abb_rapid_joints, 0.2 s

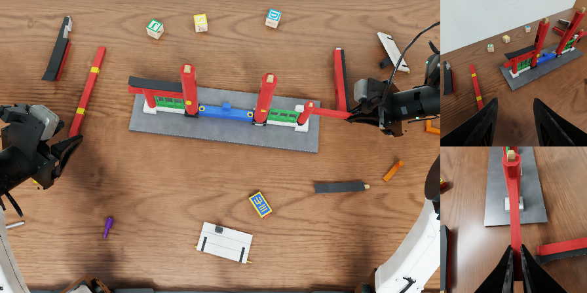R joints -18 125 93 -71 -46 -108, 386 -255 86, 8 73 -68, 99 -12 -1, 10. L joints 36 70 52 -45 57 59, 288 293 219, 70 -51 -50, -59 -81 0, 44. Camera 31 37 885, 33 -1 -94, 1 -100 1
T_ROB_R: MoveAbsJ [-18.4,125.1,92.7,-71.0,-46.5,-107.7], vmax, fine, tool0;
T_ROB_R: g_MoveTo 9.9;
T_ROB_L: MoveAbsJ [35.8,70.1,51.8,-45.4,56.5,58.9], vmax, fine, tool0;
T_ROB_L: g_MoveTo 43.8;

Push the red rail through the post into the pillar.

T_ROB_R: MoveAbsJ [-19.7,124.8,93.6,-71.6,-44.0,-109.2], vmax, fine, tool0;
T_ROB_R: g_MoveTo 8.3;
T_ROB_L: g_MoveTo 44.3;
